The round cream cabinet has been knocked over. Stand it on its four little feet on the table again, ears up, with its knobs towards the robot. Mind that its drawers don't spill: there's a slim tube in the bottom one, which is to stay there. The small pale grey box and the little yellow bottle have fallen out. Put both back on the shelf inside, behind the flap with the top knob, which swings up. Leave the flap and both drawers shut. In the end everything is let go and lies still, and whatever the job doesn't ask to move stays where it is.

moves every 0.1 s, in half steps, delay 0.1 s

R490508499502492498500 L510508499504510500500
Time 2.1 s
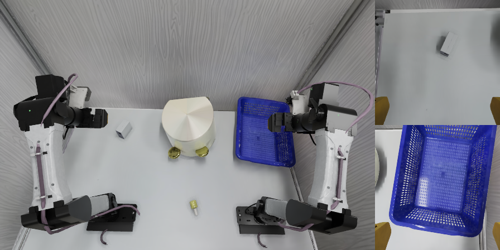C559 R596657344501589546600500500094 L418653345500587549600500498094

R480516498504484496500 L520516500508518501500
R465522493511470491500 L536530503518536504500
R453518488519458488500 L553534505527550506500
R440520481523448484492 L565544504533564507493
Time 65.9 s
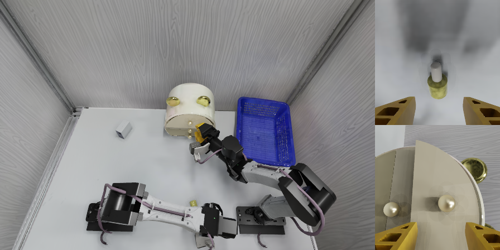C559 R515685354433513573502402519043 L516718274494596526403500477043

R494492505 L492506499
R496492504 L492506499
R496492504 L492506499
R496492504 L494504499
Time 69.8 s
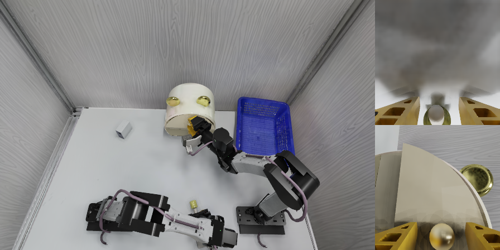C559 R507685362432512573503402519043 L516732275487591540404498472035

L505500508
L503500508
L503498508
L503498506
L503498506
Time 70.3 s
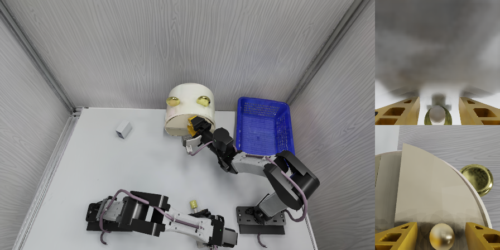C559 R507685362432512573503402519043 L517732275487591540404498473035

L503498506
L503498506
L503498506
L503498506
L503498506
L502498504
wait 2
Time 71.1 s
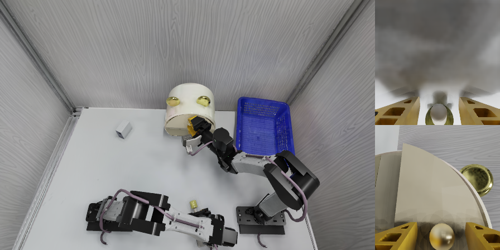C559 R507685362432512573503402519043 L517732276487590541404498473035

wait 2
R502502498
L502500498
R502502498500500498494 L502500498500498500494
R502504498500500498494 L502500498500498500494
R502504498500500498488 L504498498500498500488
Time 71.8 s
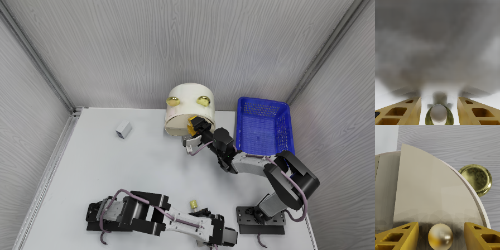C559 R507685362432511573503402518039 L517733276487590541404498473031

R502504498500500498488 L506496497498498498488
R502504498500500498488 L506496497498498498488
R502504498500500498488 L504496498500498498489
R502504498500500498488 L504496496498498498491
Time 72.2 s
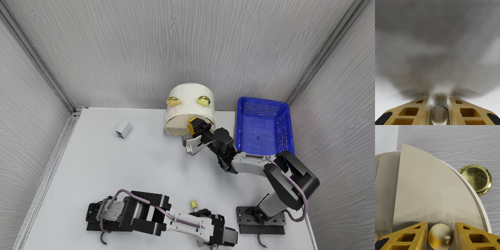C559 R507685362432511573503402518023 L517733276487590541404498473015

R502502498500500498488 L504496496498498498492
R502502498500500498494 L504496496498498498495
R502502498500500498494 L504496496500498498495
R502496496496500500494 L514480495497498494504
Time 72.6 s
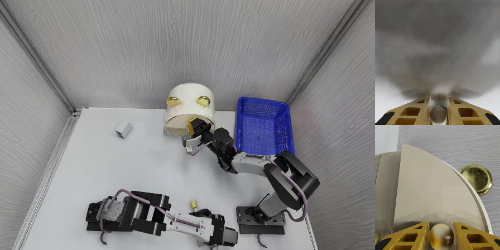C559 R507685362432511573503402518021 L517733276487590541404498473014

R501490492492500501504 L525462492497500490500
R501488490480498502500 L516456499497500490500
R501488486474498502500 L503454506499500492500
R503484486464500503500 L492446519499500488500
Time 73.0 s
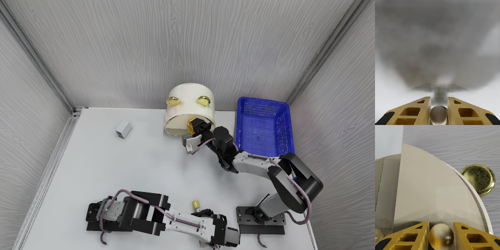C559 R507684361432517571504404527021 L519731276489591540404500473014

R505484486456500502500 L490434527501500484500
R507480485450500504500 L490430549502500472500
R509480487446500507500 L494434567505502461500
R505484486444500507500 L487438583506502457500
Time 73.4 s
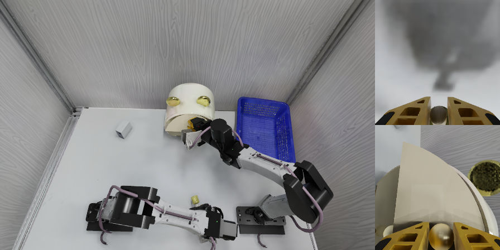C559 R507683359433537565503414552021 L519724281497592540405509471014

R503488486440500507500 L482440592510502455500
R503488488440500507500 L478446590508504455500
R501486490439500509500 L473452587508506455500
R497484494437502510500 L471454585510506457500
